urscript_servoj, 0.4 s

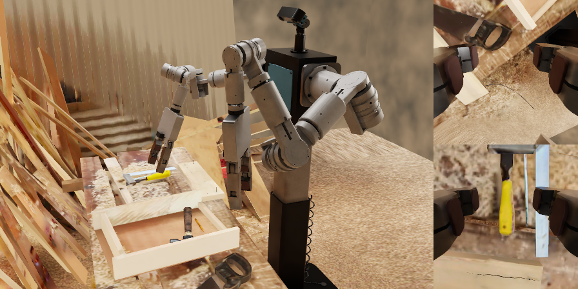R joints 163 -49 18 101 -119 84 48, 544 -350 73, 38 3 -92, 10 -100 1, 101. L joints -149 -73 112 -106 -70 149 -22, 437 441 266, -9 -2 -100, -66 -75 7, 102. Camera 948 1614 908, -32 -88 -34, -94 34 0
servoj([2.8416, -0.8505, 0.3160, 1.7572, -2.0721, 1.4732, 0.8417]) # right
rq_move(0) # right
servoj([-2.5959, -1.2699, 1.9600, -1.8528, -1.2231, 2.5947, -0.3874]) # left
rq_move(0) # left

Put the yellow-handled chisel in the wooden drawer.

servoj([2.8286, -0.8572, 0.3042, 1.7416, -2.0857, 1.4511, 0.8413]) # right
rq_move(35) # right
